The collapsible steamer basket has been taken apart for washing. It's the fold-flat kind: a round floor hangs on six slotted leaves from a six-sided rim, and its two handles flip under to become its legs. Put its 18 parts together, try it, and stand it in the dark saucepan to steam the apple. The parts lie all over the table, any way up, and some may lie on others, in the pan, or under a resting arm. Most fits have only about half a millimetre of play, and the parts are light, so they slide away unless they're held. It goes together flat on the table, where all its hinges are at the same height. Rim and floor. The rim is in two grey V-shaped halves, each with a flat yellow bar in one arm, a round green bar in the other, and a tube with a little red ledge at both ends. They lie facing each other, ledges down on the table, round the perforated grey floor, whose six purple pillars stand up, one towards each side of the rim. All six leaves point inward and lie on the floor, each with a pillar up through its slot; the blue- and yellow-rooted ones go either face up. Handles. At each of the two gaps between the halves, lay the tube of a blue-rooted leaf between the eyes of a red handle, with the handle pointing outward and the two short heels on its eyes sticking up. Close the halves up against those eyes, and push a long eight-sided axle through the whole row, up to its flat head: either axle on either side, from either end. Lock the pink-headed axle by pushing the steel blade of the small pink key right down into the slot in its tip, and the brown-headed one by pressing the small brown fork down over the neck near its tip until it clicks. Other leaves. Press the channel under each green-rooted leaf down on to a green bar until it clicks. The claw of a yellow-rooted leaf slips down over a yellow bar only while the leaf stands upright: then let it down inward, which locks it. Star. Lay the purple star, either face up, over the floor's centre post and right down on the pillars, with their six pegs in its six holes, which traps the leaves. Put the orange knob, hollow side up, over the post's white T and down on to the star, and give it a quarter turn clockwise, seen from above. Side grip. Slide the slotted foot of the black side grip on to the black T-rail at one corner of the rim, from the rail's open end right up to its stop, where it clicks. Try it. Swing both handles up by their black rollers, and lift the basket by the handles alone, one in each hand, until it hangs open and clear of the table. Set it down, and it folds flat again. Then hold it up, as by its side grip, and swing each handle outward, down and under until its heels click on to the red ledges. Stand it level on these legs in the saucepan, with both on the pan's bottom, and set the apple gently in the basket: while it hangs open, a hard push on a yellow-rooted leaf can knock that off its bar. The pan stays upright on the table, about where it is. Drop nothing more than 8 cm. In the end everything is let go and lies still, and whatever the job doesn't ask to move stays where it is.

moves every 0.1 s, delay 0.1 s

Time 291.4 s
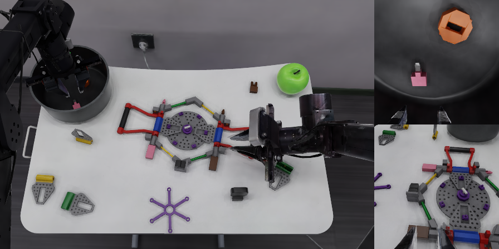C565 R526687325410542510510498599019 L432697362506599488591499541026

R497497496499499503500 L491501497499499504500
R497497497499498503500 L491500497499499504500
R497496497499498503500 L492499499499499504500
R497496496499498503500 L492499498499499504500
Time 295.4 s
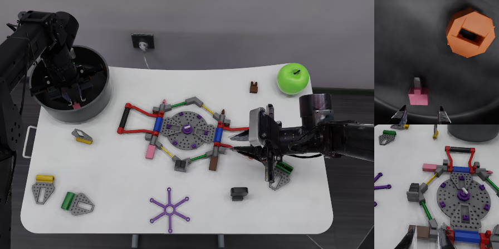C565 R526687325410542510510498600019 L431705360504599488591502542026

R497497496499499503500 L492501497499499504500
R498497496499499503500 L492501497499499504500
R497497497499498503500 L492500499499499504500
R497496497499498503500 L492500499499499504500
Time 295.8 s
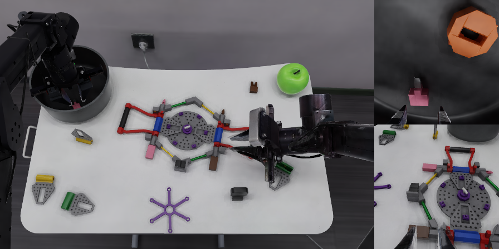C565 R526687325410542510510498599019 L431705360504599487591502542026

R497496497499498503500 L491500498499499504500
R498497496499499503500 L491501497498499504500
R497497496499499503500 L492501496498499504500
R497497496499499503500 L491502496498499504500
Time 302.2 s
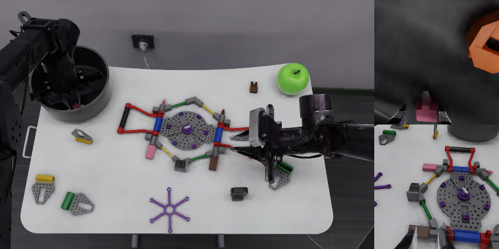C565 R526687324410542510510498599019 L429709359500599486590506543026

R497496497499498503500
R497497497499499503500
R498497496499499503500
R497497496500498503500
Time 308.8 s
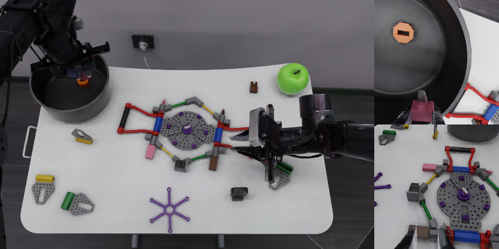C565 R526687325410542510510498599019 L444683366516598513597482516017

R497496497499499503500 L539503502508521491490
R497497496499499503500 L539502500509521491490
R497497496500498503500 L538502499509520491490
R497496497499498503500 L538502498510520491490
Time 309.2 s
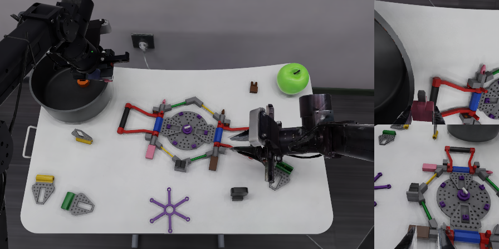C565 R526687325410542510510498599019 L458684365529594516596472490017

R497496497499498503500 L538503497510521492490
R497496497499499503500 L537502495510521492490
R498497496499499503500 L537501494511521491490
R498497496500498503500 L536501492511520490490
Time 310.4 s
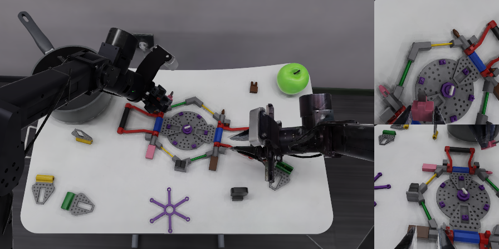C565 R526687324410542510510498599019 L493688351564575513553468421017

R497496497499498503500 L529498479513520489490
R497496497499499503500 L527498477513519489490
R498497496499499503500 L526497477513519489490
R498497497499498503500 L526497475513519489490
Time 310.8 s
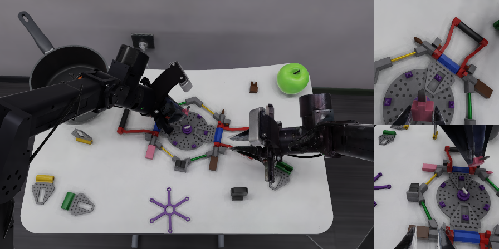C565 R526687325410542510510498599019 L502689342574567507531476408017

R497496497500498503500 L524498474514519488490
R497496497499499503500 L521499474513518488490
R498497496499499503500 L518498476512516489490
R498497497499498503500 L515497481510513491490
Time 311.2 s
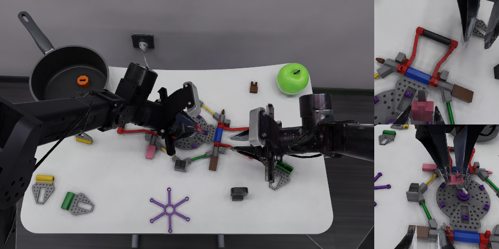C565 R526687325410542510510498599019 L509690333581558500509488401017

R497496497499498503500 L512499484508511493490
R497496497499499503500 L509501487506509494490
R497497496499499503500 L507503488505507494490
R497497496499499503500 L506503490504506495490
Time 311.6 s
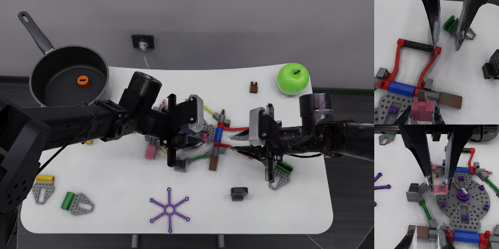C565 R526687325410542510510498599019 L512690328584554497500496400017

R497497497499498503500 L506503490503506495490
R497496497499498503500 L505504490502506496490
R498496496499498503500 L505505489502506496490
R498497496499499503500 L505505490502505496490
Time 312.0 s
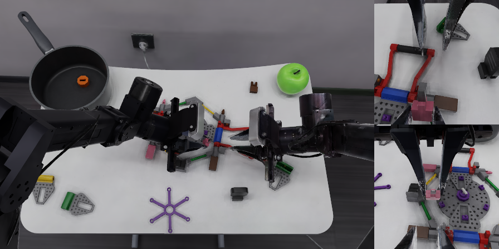C565 R526687325410542510510498600019 L513692326585552496495500400017

R497497496499499503500 L504503492501504496490
R497497497500499503500 L503502495500503497490
R497496497499498503500 L503501496500503498490
R497496497499498503500 L502501496500502498490
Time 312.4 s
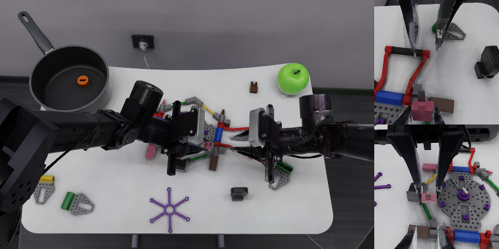C565 R526687325410542510510498599019 L513692325586551495493501400017

R497496497499498503500 L502501496
R498497496499499503500 L502501497
R498497496499499503500 L503500497
R497497496499499503500 L503500497
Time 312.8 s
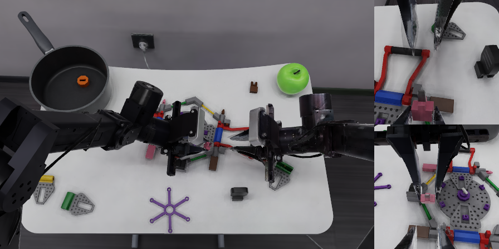C565 R526687324410542510510498600019 L513692325586551495493501400017

R497496497500498503500 L502500497
R497496497500498503500 L502500497
R497496497499498503500 L502501497
R497496497499499503500 L502500497
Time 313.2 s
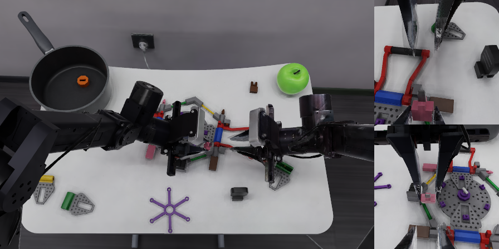C565 R526687325410542510510498599019 L513692325586551495493501400017

R497496497499499503500 L502500497
R497496497499498503500 L502500497
R497496497499498503500 L502500497
R497496496499498503500 L502500497
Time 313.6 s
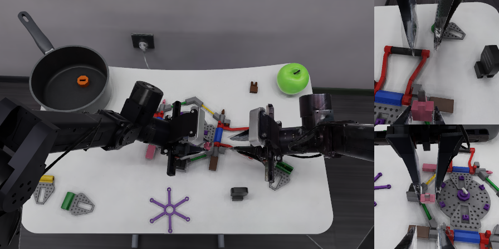C565 R526687325410542510510498599019 L513692325586551495493501400017

R498497496499499503500 L502501497
R497497496499499503500 L501501497
R497497497500499503500 L501501498
R497496497500498503500
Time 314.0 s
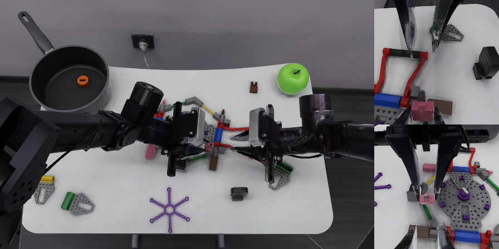C565 R526687325410542510510498599019 L514692324587550494492501400017

R497496497499498503500
R497496496499498503500
R498496496499499503500
R497497496499499503500
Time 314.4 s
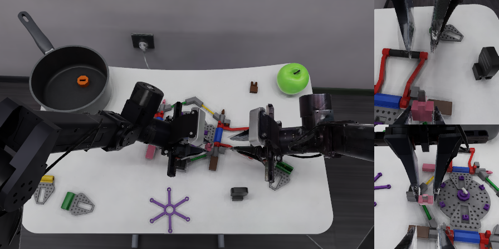C565 R526687325410542510510498599019 L514692324587549494492501400017

R497496497499498503500
R497496498500498503500
R497496497499498503500
R497497496499499503500
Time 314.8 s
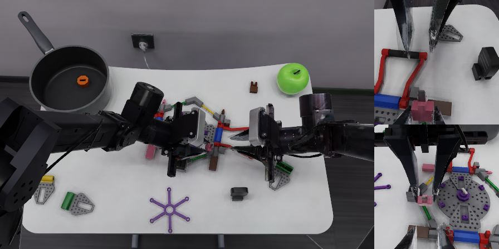C565 R526687325410542510510498599019 L514692324587549493492501400017

R497497496499499503500
R498497496499498503500
R498496497499498503500
R497496497499498503500
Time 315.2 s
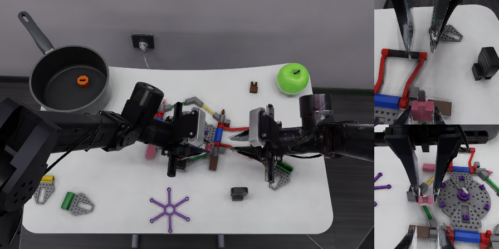C565 R526687325410542510510498600019 L514692324587549493492501400017

R497497497499499503500
R497497497499499503500
R491497496500498505500
R486497495500498506500
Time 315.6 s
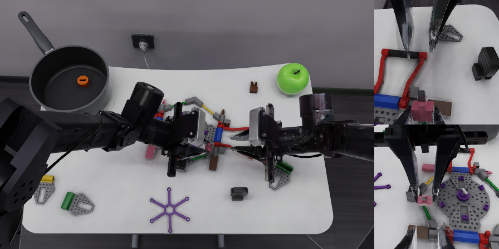C565 R526687325410542510510497599019 L514692324587549493492501400017

R484497496499498506500
R487496496499498505500
R490498497499498504500
R491499497498498504500
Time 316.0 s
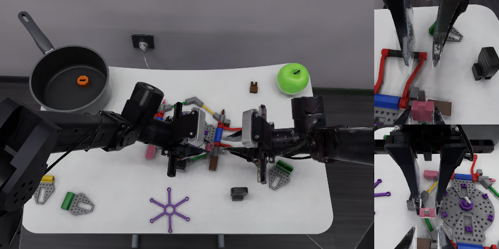C565 R521687324409539510509497600019 L514692324587549493492501400017

R490500497498498503500
R490500497499498503500
R491501497499499503500
R494501497
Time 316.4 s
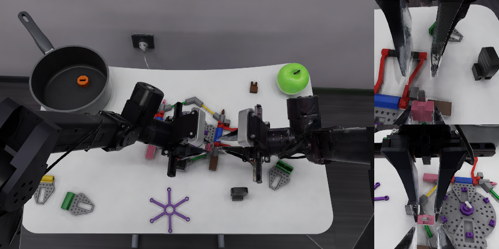C565 R518687324408538509509497600019 L514692324587549493492501400017

R497500498
R498500497
R499500497
R499500497
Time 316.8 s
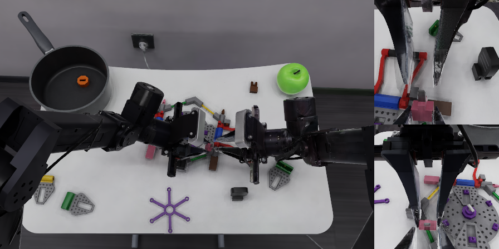C565 R518687324408538509509497600019 L514692324587549493492501400017

R499500497
R499500497
R499500497
R499500497
R499500497
R499499497
R499499497
R499499498
R499499498
R499499498
R499498498
R499498498
R499498498
R499499498
R499498498
R499499499
hold
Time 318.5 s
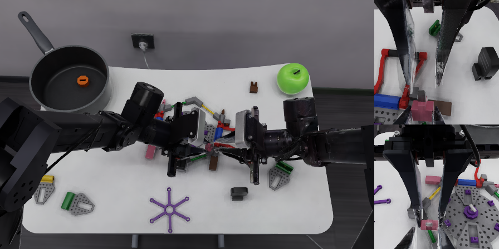C565 R517688324407537508508498600019 L514692324587549493492501400017

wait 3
R497501500
R494502501500500499500
R493503502500501499500
R493504503
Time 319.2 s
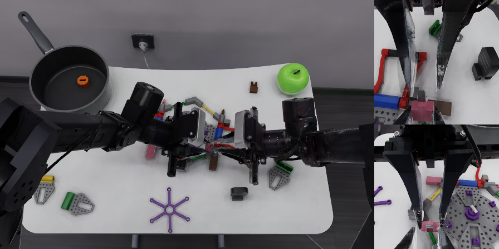C565 R516688324407536507508499600019 L514692324587549493492501400017

R494505504
R497504504
R500503503
R501502502
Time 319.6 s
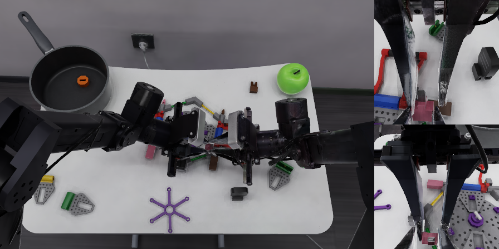C565 R514688324407536507507499600019 L514692324587549493492501400017

R501502502500502498481
R501502503500502498481
R501502502500501498492
R501501501 L499500503
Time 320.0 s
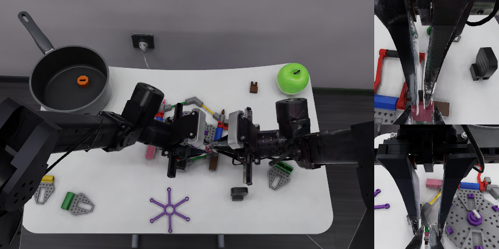C565 R514689324407537508508499600005 L514692323587549492491500400017

R501502501 L499500502
R500502501 L499500502
L500500502
R501502501 L500500502
R501502502 L499500502
R501502501 L499500502
L499500502
L499500502
L499500502
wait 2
R501501501
hold
R501502501
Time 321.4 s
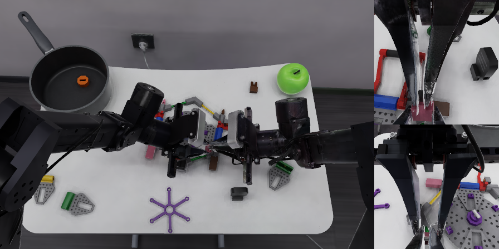C565 R514689324408537508508499600005 L514692324587549493491500400017

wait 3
L500500501500500500514
L500500501500500500509
L501500500500500500506
R499498500
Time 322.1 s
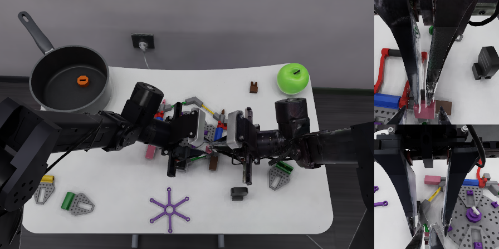C565 R514690324408539509509499600005 L514692325587550494492501400026

R499498500 L501500498
R499498500 L501500498
R499498500 L496497498
R499498500 L492495498
R499498500 L490494498
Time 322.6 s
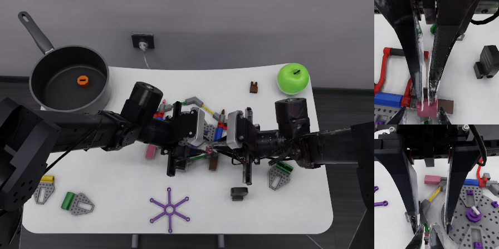C565 R514690324408539509509499600005 L513692325586550494492502400026

R499498500 L492493498
R499498500 L493494496
R499498499 L494494495
L493493496
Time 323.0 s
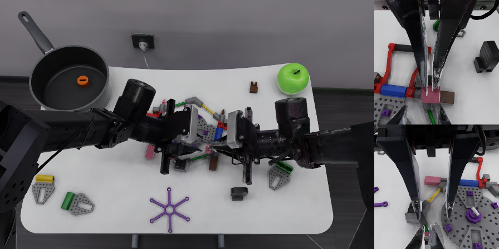C565 R514689324408539509509499600005 L509691325586550495493502400026

L493494496
L496496496
L499497495
L500497495
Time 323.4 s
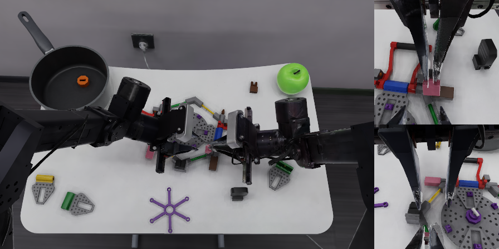C565 R514689324408538509509499600005 L508690326586550495493502400026

L501497495
L501497496
L501497495
L501497495
L501497496
L501497496
L501497495
L501497495
L501497496
L501497496
L501497495
L501497495
L501497496
L501497496
L501497495
L501497495
L501497496
L501497496
L501497495
L501497496
L501497496
L501497495
L495494496
L490491497
L491489495494500500500
L493490495489499501500
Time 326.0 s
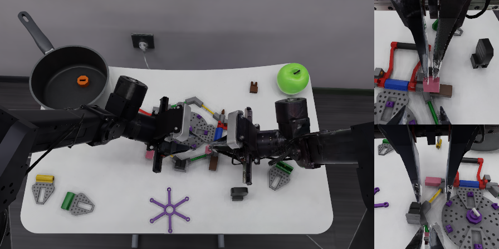C565 R514689324408538508509499600005 L505688326586550495494501400026

R498496500505498500496 L495492493482497502500
R496492498510496499496 L494493492479495503500
R494491497516494498496 L493493491477494504500
R493492496519493497496 L493493492477493504500
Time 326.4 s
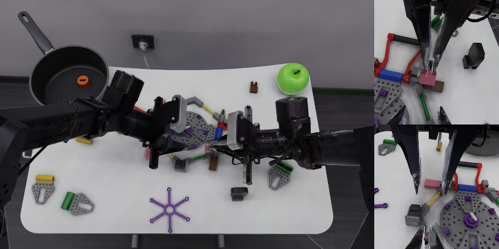C565 R513686323408537508505490599005 L503686325584553490500481402026

R494495497521493496496 L493493491476493503500
R494496498522493496496 L493493491476493503500
R494497498522493495496 L493492491477493504500
R494496498522493495496 L493492491477493504500
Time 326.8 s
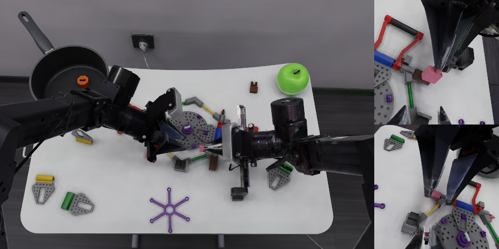C565 R510684321407537508494465593005 L500685324583554484511457411026

R494497498522493496496 L492492491477493504500
R494498497522493496496 L493491491476493504500
R494497497522493496496 L493491490476492504500
R494497498522494496496 L493491490476492504500
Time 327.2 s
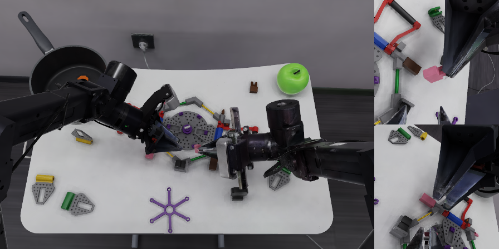C565 R507682319408537508483442580005 L497683322581554479523436426026

R494497498522494496496 L493492490476492505500
R495497498522494496496 L493490490477492504500
R495497498522493497496 L493491489477492505500
R494497498522493497496 L493490490477492505500
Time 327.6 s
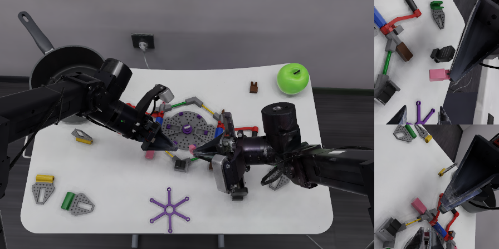C565 R504680316407537508475424560005 L494681320580554473535422448026

R494497498523494497496 L494488491477492505500
R494497498523494497496 L494488490476492504500
R495497498523494497496 L494489490476492505500
R495497498522495497496 L493489490476492505500
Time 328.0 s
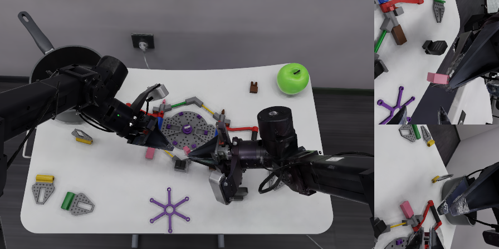C565 R502678314407536508469411534005 L492677319579552469544415472026

R495497498522495497496 L493489490476491506500
R495497498523495497496 L494489490475491506500
R495497498523495497496 L494488491476491506500
R495497497523494497496 L495488491476491505500
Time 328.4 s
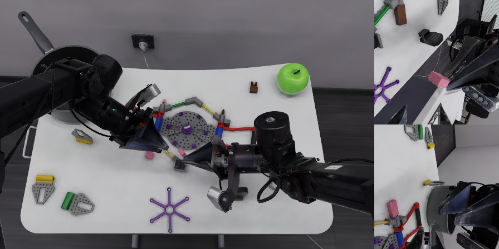C565 R500676311407535509466406507005 L489675317579550464553415498026

R495497498523495497496 L495488491476492506500
R495497497523495497496 L495487492476492506500
R495497498523495498496 L494488491475491506500
R496497498523495498496 L494488491475491506500
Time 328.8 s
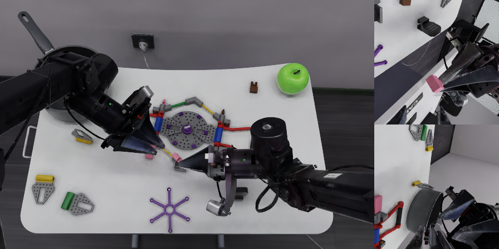C565 R497674308406533509466409479005 L487671315579547460558422524026

R498498501515498498496 L497491494483494504500
R498499501514499498496 L498493494484495503500
R497499500516498498496 L498494495483494504500
R497499500515498498496 L498495494483494504500
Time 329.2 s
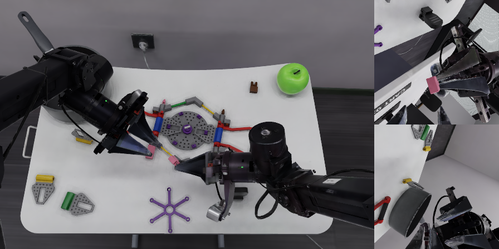C565 R496673306406532510467415460005 L486670314579544458560431540026

R498501500515498499496 L499495496489496502500
R498503499516498499496 L500496497493498500500
R498503500516498499496 L501496497495499499500
R499502502510500498496 L501496497495499499500
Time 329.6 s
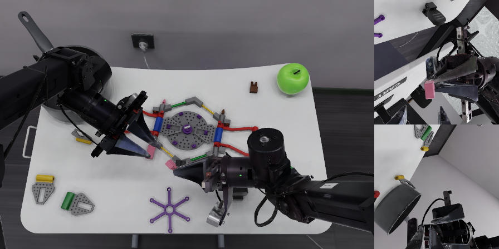C565 R495673304405530510470423444005 L485670314579544457561436547026

R500502504505502498496 L501496497495499499500
R501503505502502499496 L501496497495499499500
R501503505 L501496497496499499500
R500502504 L501496497496499499500
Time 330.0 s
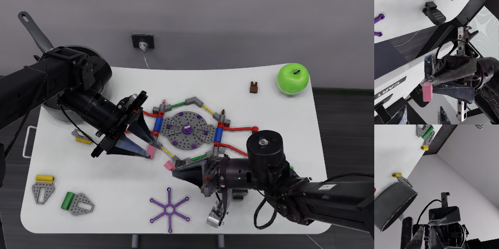C565 R494674304405530510470425441005 L485670314579543457561436547026

R500501503 L501496497496499499500
R500501503 L501496497496499499500
R500502503 L501496497496499499500
R501502503 L501496497496499499500
R501502503 L500497498497499500500
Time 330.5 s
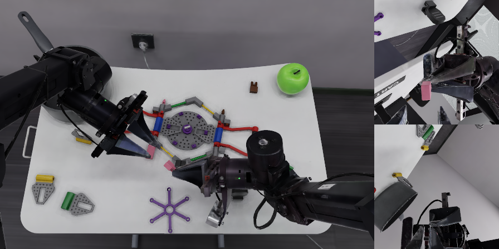C565 R494673304405530510470425441005 L485669313580542457560436548026

R500502503
R500501503
R501501503
R500502503
R500502503
R501501504
R501502504
R500502503
R500501503
R500502503
